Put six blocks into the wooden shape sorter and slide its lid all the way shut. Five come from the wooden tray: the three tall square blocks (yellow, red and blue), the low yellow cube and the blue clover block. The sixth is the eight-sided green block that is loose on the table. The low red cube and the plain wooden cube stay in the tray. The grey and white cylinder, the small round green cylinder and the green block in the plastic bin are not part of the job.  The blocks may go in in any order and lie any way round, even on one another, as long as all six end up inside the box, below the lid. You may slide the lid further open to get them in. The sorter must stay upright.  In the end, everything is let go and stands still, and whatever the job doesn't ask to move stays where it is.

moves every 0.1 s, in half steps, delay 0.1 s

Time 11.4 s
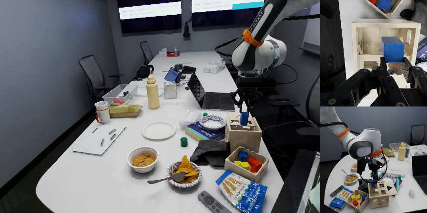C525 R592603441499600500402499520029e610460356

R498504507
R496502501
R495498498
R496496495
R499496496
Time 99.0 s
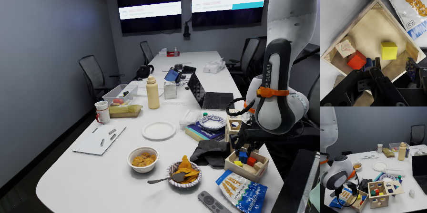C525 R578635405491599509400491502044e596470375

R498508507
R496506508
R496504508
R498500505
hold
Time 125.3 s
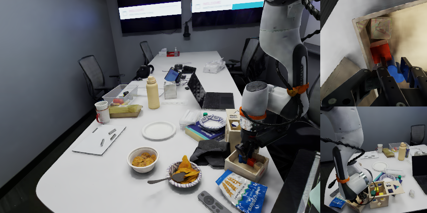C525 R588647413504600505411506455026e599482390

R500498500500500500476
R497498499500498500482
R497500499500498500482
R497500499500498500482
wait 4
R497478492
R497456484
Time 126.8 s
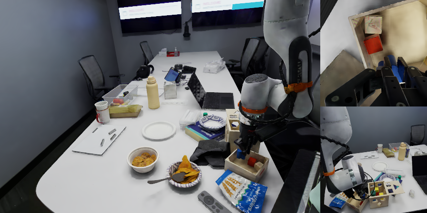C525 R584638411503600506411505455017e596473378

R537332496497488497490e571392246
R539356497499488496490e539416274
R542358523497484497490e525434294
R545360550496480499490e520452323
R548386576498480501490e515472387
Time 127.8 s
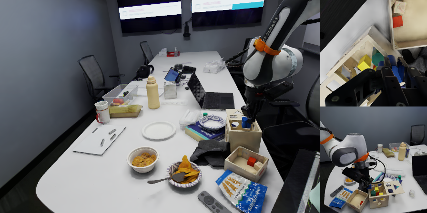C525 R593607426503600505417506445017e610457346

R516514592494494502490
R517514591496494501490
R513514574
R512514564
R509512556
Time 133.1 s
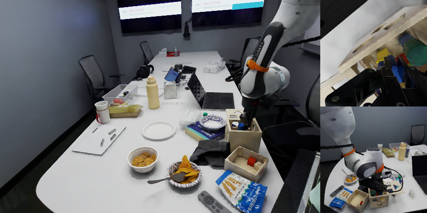C525 R599627445503600505425506434017e611469377

R498538524
R497534522
R497528522
R499524522
R499520522
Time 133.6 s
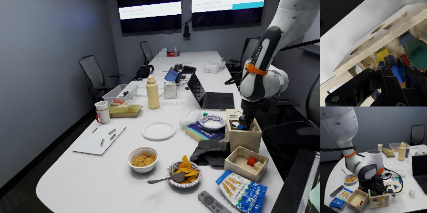C525 R598630445503600505425505434017e610471380

R501518521
R500516517
R500512511
R500508506
hold
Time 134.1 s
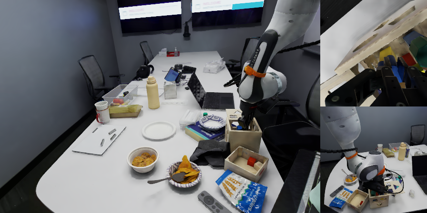C525 R598632448503600506426507433017e609473383

hold
hold
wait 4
R501500497498500501514
R501500497498500501508
R501500497498500501508
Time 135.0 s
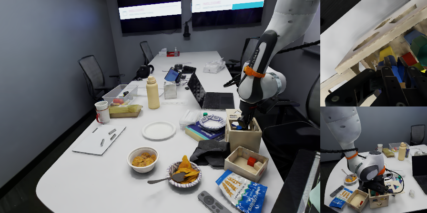C525 R598632448503600507426507433021e609474383

hold
R500496500
R499494503
R498494501
R496496499
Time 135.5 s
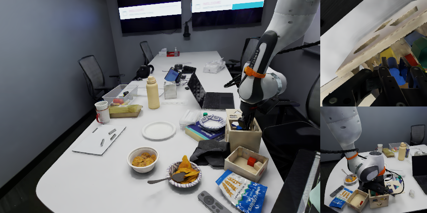C525 R599633448503600506425506434025e609474383

R497496497
R499496496
R499496498
R501496497
R501496497
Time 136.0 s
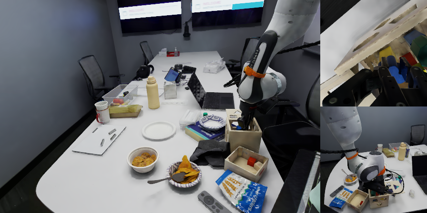C525 R598633448503600506426506434025e609474383

R501496497
R501496497
hold
hold
hold
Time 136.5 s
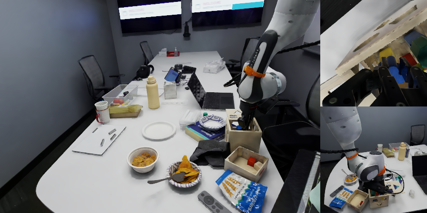C525 R598632448503600506426506433025e609474383

hold
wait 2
R502486495
R506472492
R504440494
R505414496502498499500
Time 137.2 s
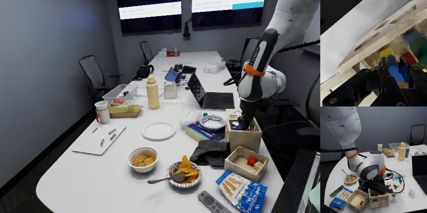C525 R599631448503600505426506433025e610472381

R509416525502488499500
R512430551502478499500
R513454566501474497500
R513476585501472497475
R509492599501470497475
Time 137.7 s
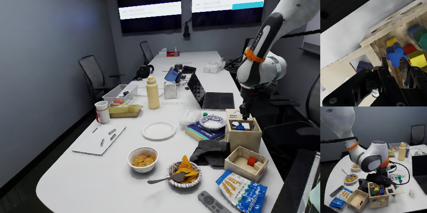C525 R600617454503600507433507426023e612467374

R508502605499468498478
R506512612499468498488
R505518617499466498500
R505522617499466498500
R508524618499466498500
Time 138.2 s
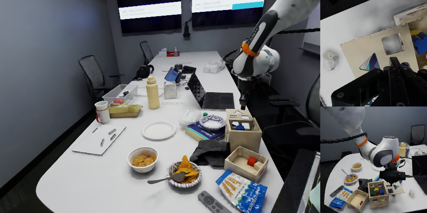C525 R602613471503600508449508414000e614471379

R508526620501466497500
R508528620501466497500
R510536613501466497500
R508544601501468496500
R507548587501470496500
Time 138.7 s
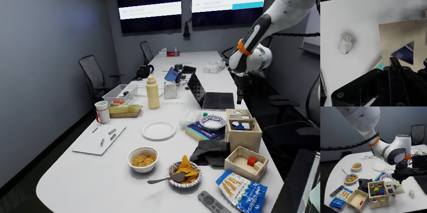C525 R603613488502600509468509406000e617478388

R506548572501476497500
R503550552501484497500
R503550537501490497500
R502550525501494497500
R500546519
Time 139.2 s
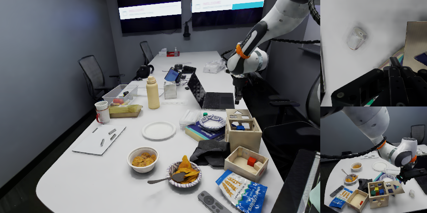C525 R604618496501600509479509403000e618485395

R500544519
R500542519
R501542521
R501538521
R501534521505498496500
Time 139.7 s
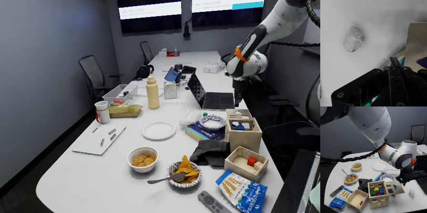C525 R604622496501600508480508402000e619487397

R501530521506498498500
R501526521506498498500
R501524521506500498500
R501524521506500498500
R501524521506500498500
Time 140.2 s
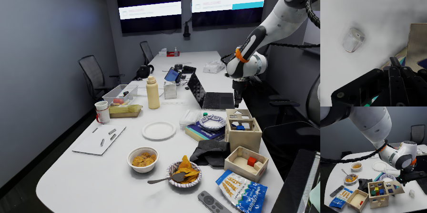C525 R604623496501600507480508402000e619488398

R502522518
R502518512
R503510508
R503502503
R503496501
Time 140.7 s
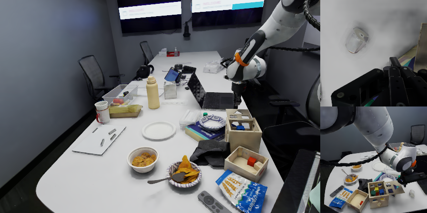C525 R604627499501600510481510402000e619491400

R502492499
R499494498
R499496496
R500496494
R500496494
R500496494
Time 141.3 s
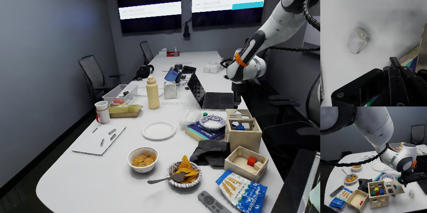C525 R604626499502599510480510403000e619491400

R500496494
R501496496
R502496495
R502496493
R502498493
R499500492
R499500492
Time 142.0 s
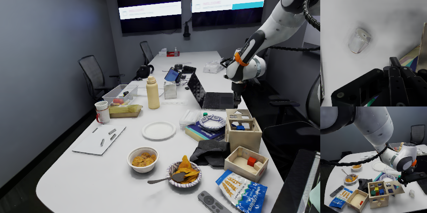C525 R604626500502599510480511403000e619491400

R500500494
R501500496
hold
hold
hold
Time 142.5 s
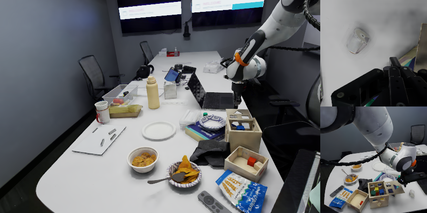C525 R604626499502599510480510402000e619490399

R499500485
R496500472
R493500450
R487498434
R482496424
R479496416
R479494412
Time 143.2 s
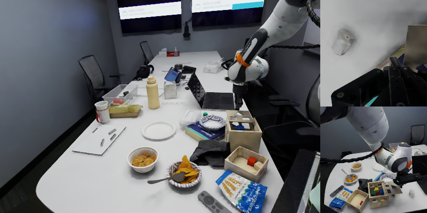C525 R603627489502600508480508402000e618486396

R480494414
R486494437
R487494445
R490494453
R490494459
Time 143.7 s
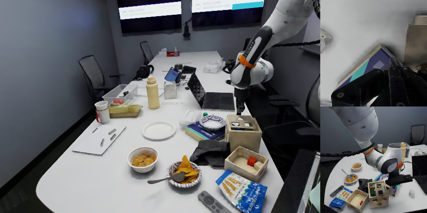C525 R600627475502600507480508402000e616480390

R491496467
R491496474
R493496479
R492496484506498500500
R493496487506498500500
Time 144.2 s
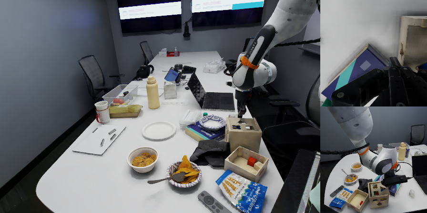C525 R599626468502600507480508402000e615477387

R492496490
R492496490
R493496492
R495496498
R493498498
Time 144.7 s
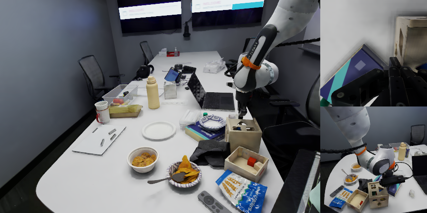C525 R598626465503600508480508402000e615475385

R494498500
R492500501
R492500503
R492500503
R492500503
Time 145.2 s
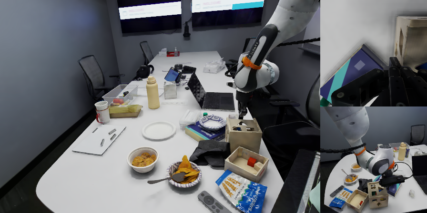C525 R598626465503600509480509402000e615475385

R494500502
hold
hold
hold
hold
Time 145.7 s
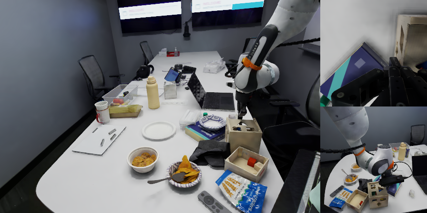C525 R597626465502599510480510402000e614474384

R503482516
R506464530
R508432533
R508406535
R507386527496500501540
R507376519496498501540
R504384511496498501540
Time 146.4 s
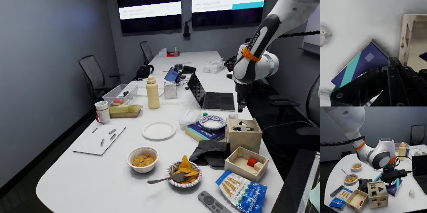C525 R598614469503599512480512403008e614470379

R504394505496498501540
R501430502494498502540
R501460502495498504540
R501484502495498504540
R501498502493498505537
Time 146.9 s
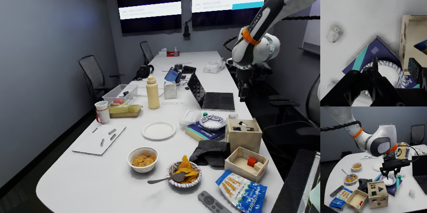C525 R598598470505599512479513403055e614464368

R501500502493498505527
R499500503495496504518
R498498507497496503508
R499498509
R497498510
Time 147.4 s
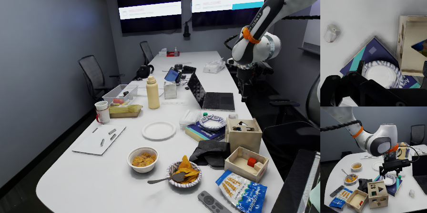C525 R599598469503599510480511403087e614464368

R496500508
R498504505
R499506503
R501506502
hold
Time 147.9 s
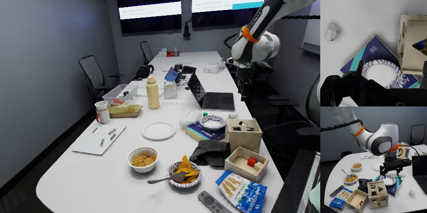C525 R598598470503599510481510402087e614464369

hold
hold
hold
hold
hold
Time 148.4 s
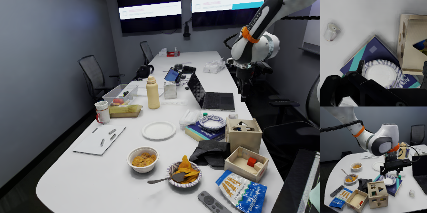C525 R598599470502599510481510402087e614465369

hold
hold
hold
hold
hold
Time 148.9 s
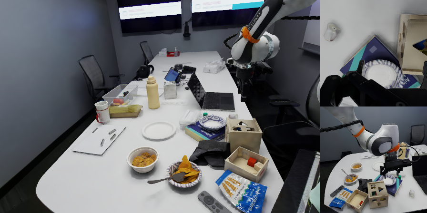C525 R598599470502599510481510402087e614465369

hold
hold
hold
hold
hold
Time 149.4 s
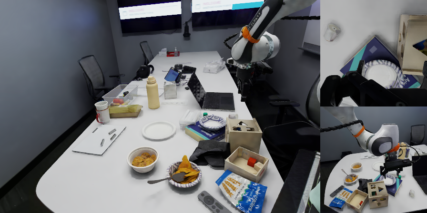C525 R598599470502599510481510402087e614465369

done
